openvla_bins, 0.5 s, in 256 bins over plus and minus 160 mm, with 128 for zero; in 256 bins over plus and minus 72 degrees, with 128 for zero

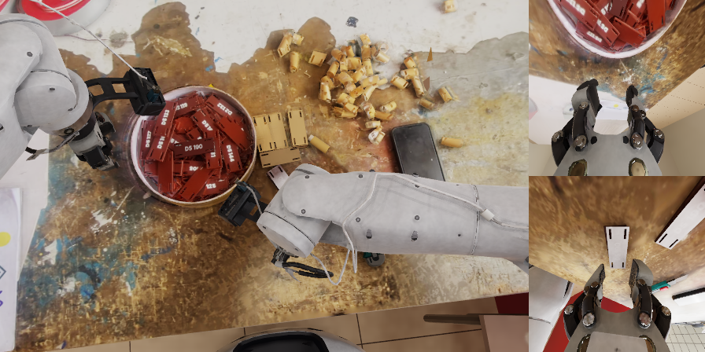R 52 114 801, 0 29 96, 55 -80 24, 44. L -255 -40 716, 0 29 96, 44 86 -27, 45. Camera 820, 0 -29 -96

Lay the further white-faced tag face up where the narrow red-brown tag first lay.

138 112 87 128 128 128 97 128 128 128 128 128 128 97
